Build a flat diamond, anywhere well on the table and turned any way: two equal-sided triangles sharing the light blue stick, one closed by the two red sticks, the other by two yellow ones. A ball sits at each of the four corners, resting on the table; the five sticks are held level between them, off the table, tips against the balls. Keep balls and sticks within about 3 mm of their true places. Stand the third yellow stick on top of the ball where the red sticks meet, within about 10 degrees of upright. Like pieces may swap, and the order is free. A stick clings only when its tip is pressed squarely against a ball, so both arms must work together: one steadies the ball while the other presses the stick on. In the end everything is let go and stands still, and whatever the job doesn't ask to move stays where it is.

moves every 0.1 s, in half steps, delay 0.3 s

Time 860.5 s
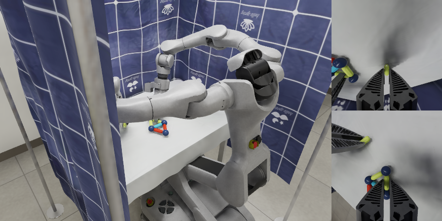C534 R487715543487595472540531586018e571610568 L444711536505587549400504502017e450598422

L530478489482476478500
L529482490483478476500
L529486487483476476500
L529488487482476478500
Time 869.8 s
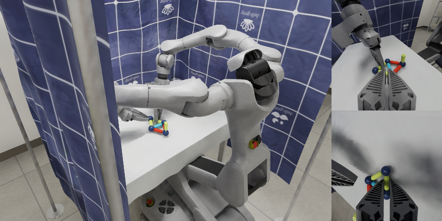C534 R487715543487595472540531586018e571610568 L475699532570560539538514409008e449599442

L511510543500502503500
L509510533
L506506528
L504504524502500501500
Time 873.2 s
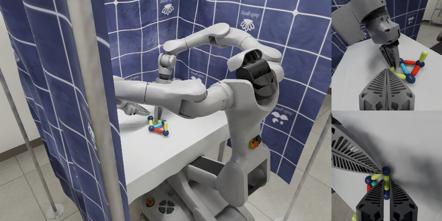C534 R487714543484595473539531587017e575609570 L475702546568563538535517408000e452602456

L484482497
L486482499
L486484499
L487486500
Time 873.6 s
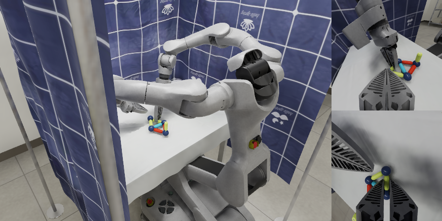C534 R487714543484595474539531587017e575609570 L473698544568563538535517408000e452600454

R500500500498500499490 L490488500
Re497512500 L490488500
R505502494 L490488500
R509508495 L492488501
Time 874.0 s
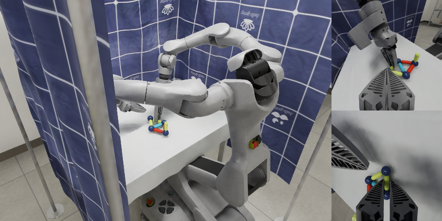C534 R487714544484595474539531587017e575609570 L471696543568563538536517408000e451600453

R507506498498500496490 L495490503
R506506499 L496494505e504490508
R503504497 L497494503e505490509
L498492506
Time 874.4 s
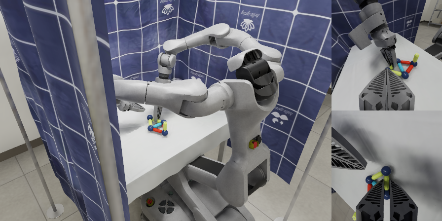C534 R487714543484595473539531587017e575610570 L470695543568563538536517408000e451599453

L498494506
hold
hold
hold
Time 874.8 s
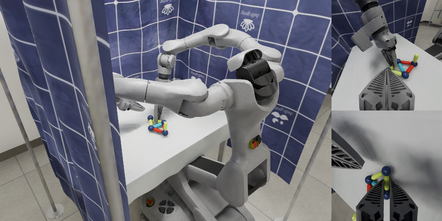C534 R487714543485595473540531586017e574610569 L470694543568563538536518408000e452598454

hold
hold
hold
hold
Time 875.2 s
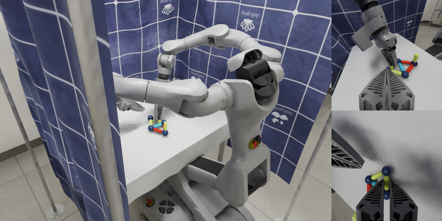C534 R487714543485595473540531586017e574610569 L470694543568563538536517408000e452598454

R500500500500500497490 L498498499500500500514
R500500500498500496490 L497496497500500500509
R500502500498500496515 L494494495500500500528
R500502500498500499515 L492492494500500500522
R502502501500500500512 L489492494500500500533
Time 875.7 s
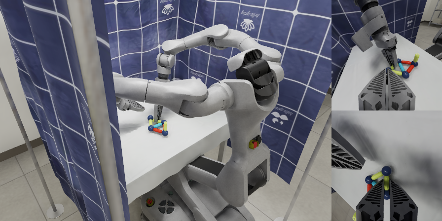C534 R487714543486595472540531586017e573611569 L469694543567563539536518408009e452598454

L489492494500500500524
R501476511 L494494495500500500521
R503458515 L497494497500500500511
R508454519 L498496499500500500506
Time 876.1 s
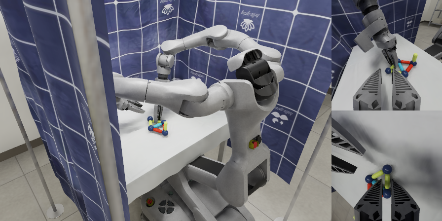C534 R488714542487595472540531586030e572610568 L468693542567563539536517408049e452598454

R507472514
R507478514 Le504494511
R508478512 Le505494512
R508476512 L500494503
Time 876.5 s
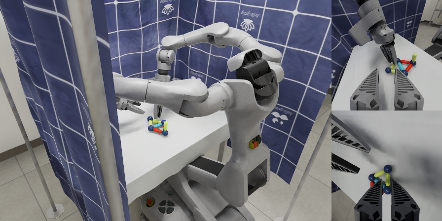C534 R488708544486595472540532586030e573607569 L467692542567563539536518408059e452597454

R507480511
R505484509
R505486509e498478496
R505488509e498476496
